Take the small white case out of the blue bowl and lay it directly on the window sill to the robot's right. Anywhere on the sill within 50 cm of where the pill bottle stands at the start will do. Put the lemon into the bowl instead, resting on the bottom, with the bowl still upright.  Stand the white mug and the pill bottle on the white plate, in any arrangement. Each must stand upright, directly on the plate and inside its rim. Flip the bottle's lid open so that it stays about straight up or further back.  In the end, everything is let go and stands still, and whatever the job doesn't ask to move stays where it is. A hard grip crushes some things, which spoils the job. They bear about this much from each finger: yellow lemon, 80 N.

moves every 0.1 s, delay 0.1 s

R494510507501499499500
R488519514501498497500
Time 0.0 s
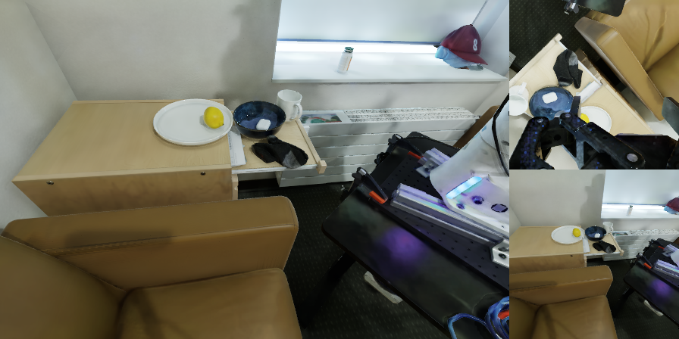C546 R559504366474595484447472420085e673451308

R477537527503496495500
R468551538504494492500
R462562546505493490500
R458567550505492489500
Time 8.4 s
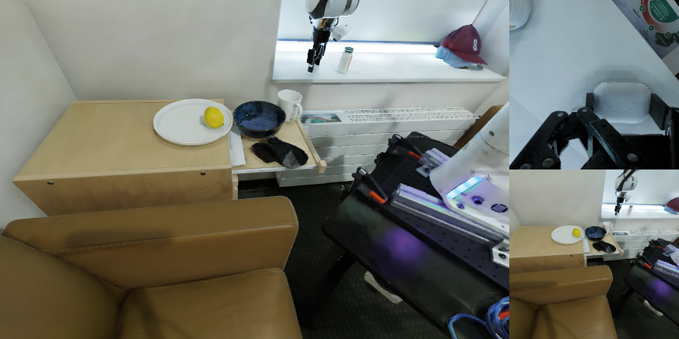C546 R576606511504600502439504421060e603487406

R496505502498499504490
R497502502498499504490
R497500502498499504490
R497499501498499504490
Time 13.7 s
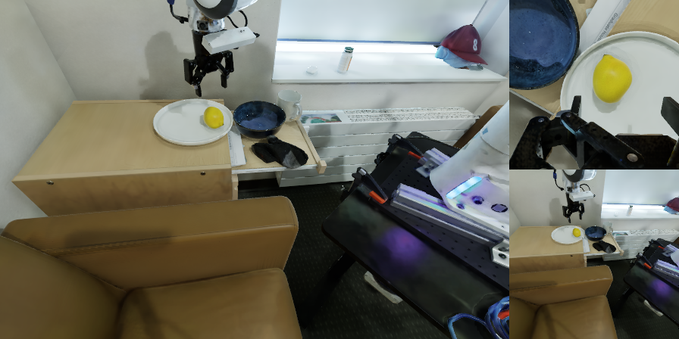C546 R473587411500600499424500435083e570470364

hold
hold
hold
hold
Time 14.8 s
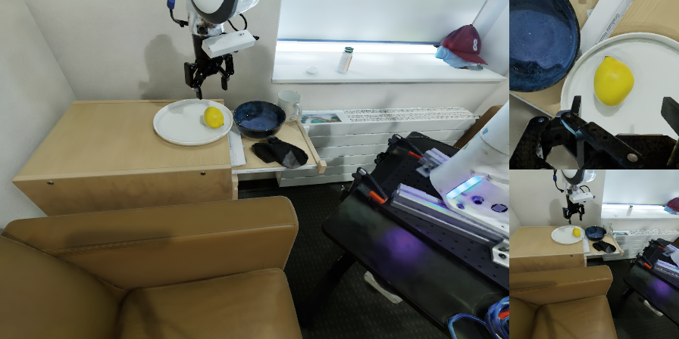C546 R473589411501600500424501435083e569471364

R493552504
R492546504501500503500
R491532504501500503500
R491521504501500504500
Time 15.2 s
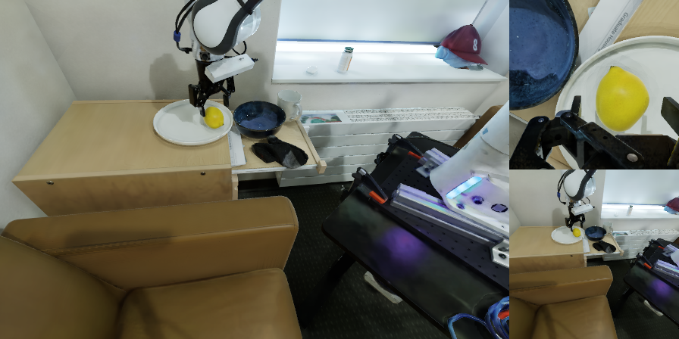C546 R474605411503600499424502435083e565479366

R491514504501500504500
R492511503501500503500
R493508503
R494506503
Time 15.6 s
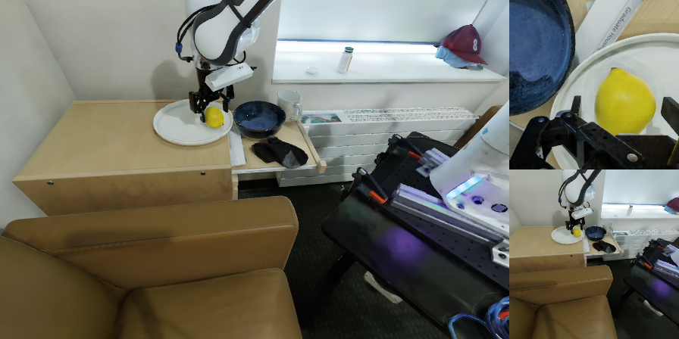C546 R474609411503600500424502435083e564482366

R494504503
R495503503500500503500
R495502502500500503500
R495502502
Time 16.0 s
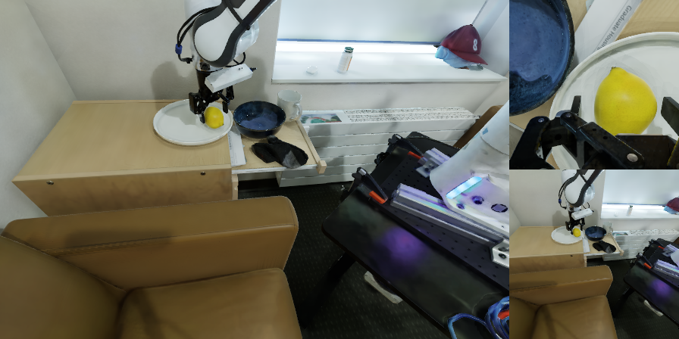C546 R473610411503600500424502435083e563483367

R496502502500500503460
R497502501500500502460
R499501500499500501460
R500500499499500500460
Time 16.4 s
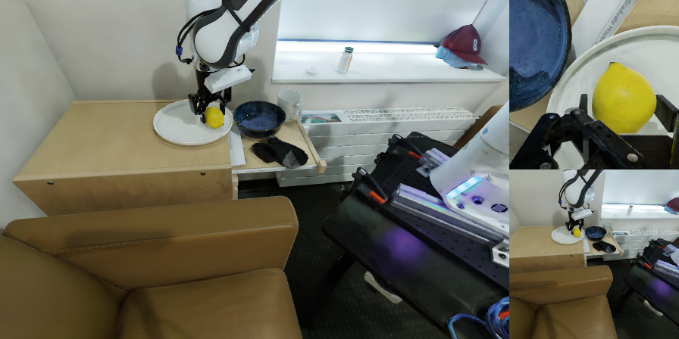C546 R472611412501600501424501435066e563483367

R501499499499500500460
R501500499499500500460
R501500499499500500460
R501500499499499500460
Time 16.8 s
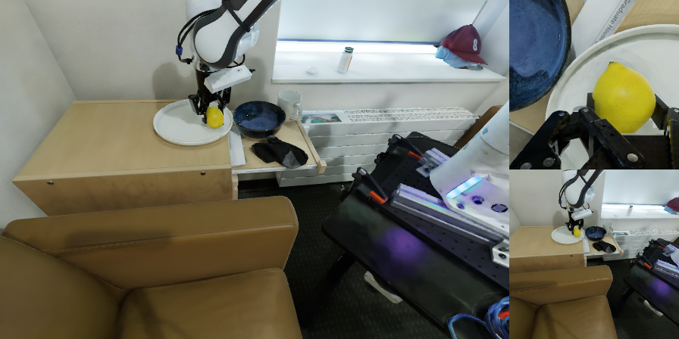C546 R472611412500600501424501435058e563483367

hold
hold
hold
hold
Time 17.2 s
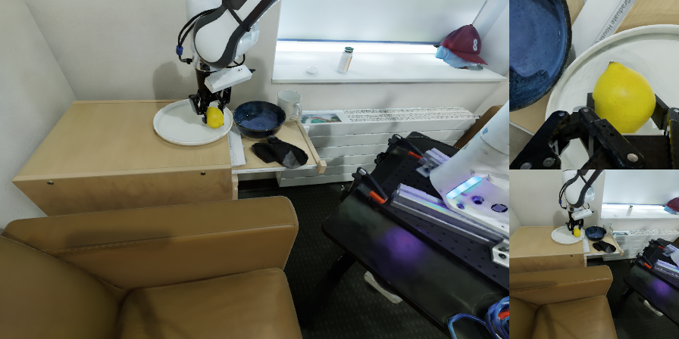C546 R472611412500600500424500435058e563483367

hold
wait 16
R501485499
R501470499
R514452503
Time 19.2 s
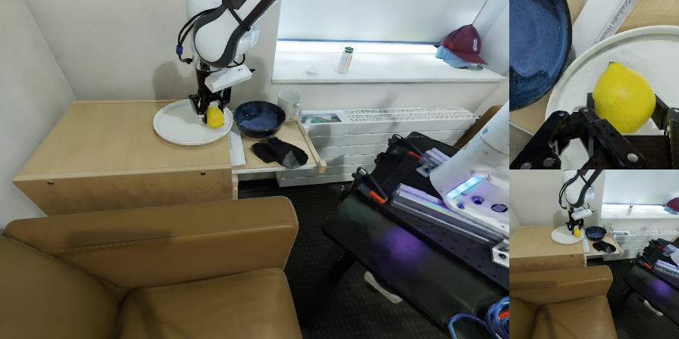C546 R472610412500600500424500435058e564482367

R526437509
R550444516
R569458520
R584475522
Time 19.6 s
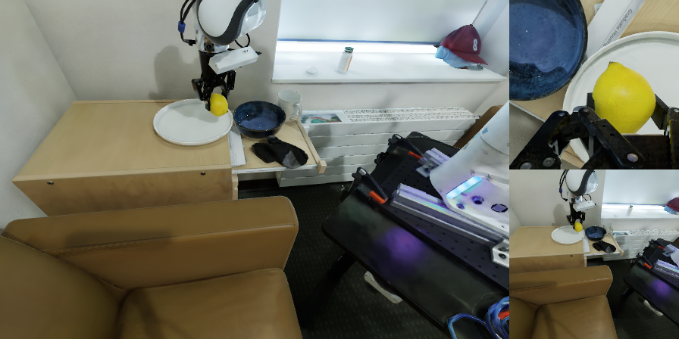C546 R478598414501600499424500435058e569473367

R587487523
R579504520502501502490
R569515517502501503490
R545532511503500503490
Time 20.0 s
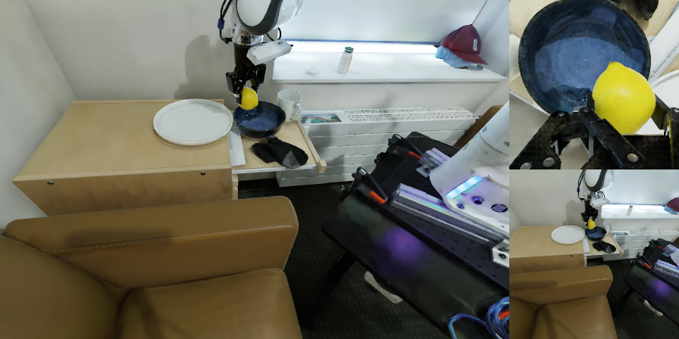C546 R502597420503600498424501435058e579462368

R525543507503500503490
R508543505503500504490
R497541506503500504490
R493531509503500503490
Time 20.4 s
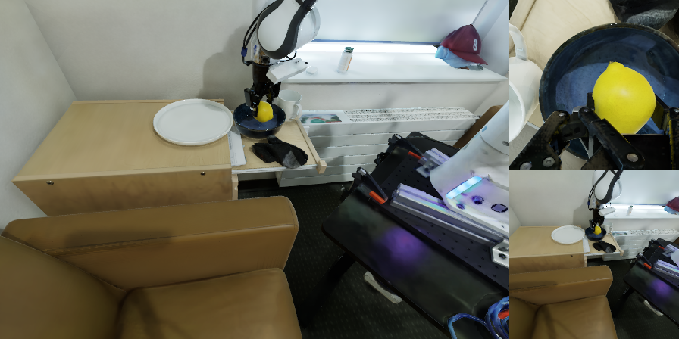C546 R513610420503600497424501435058e580463371

R491521510503500503490
R488513512503500503490
R486509513503500504490
R486505513503500504490
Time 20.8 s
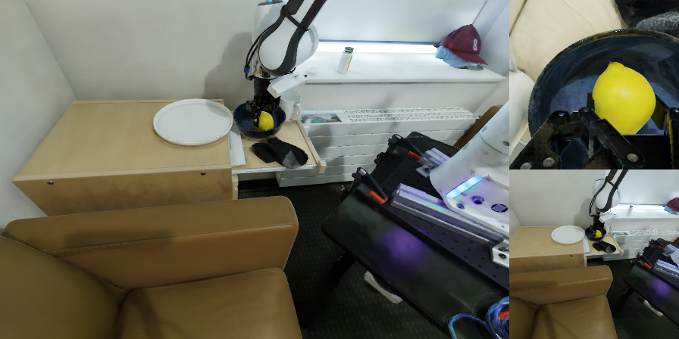C546 R515618419504600497424501435058e577468373

R487502512503500504490
R488500512503500503490
R488498512503500503490
R488498512503500503490
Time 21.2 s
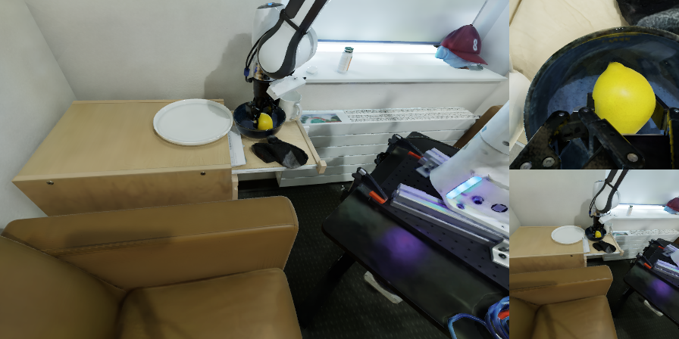C546 R514619419503600497424501435058e576469373

R488498512503500503490
R490499511502500503527
R494500508502500502527
R498500505501500501527
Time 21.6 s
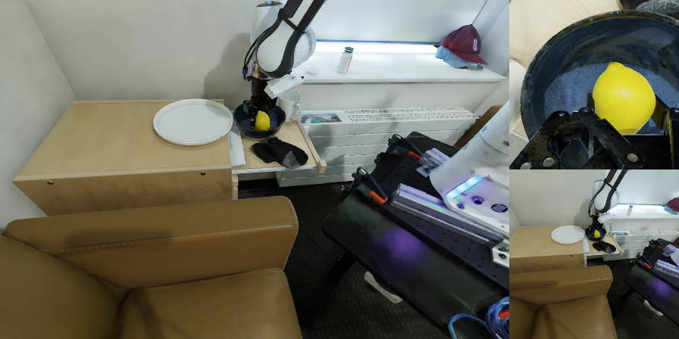C546 R511619421501600499424500435058e576469373

R500500503500500500526
R501500501500500500518
R502500500500500500509
R503501499
